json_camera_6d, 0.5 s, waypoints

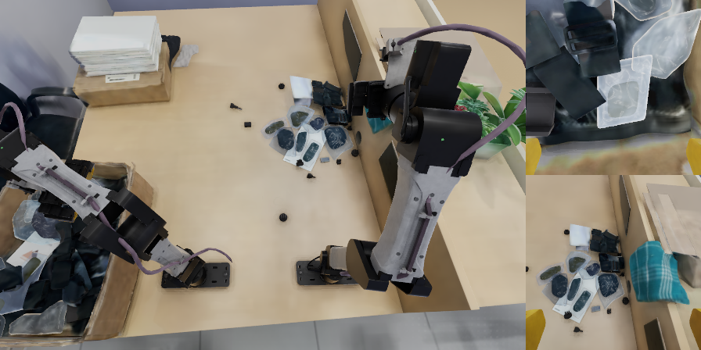R 242 -169 552, 10 -49 87, 99 -3 -13, 94. L -472 51 706, -15 38 91, 11 -91 40, 93. Camera 881, 1 -47 -88
{"right": {"position": [0.242, -0.169, 0.552], "rotation": [-0.091, -0.874, -0.478, 0.991, -0.030, -0.133], "gripper": 0.094}, "left": {"position": [-0.472, 0.051, 0.706], "rotation": [-0.982, -0.162, -0.094, 0.112, -0.909, 0.402], "gripper": 0.093}}

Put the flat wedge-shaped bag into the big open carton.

{"right": {"position": [0.242, -0.169, 0.551], "rotation": [-0.087, -0.873, -0.480, 0.991, -0.027, -0.131], "gripper": 0.094}, "left": {"position": [-0.487, 0.087, 0.580], "rotation": [-0.893, -0.251, -0.373, 0.091, -0.913, 0.398], "gripper": 0.094}}
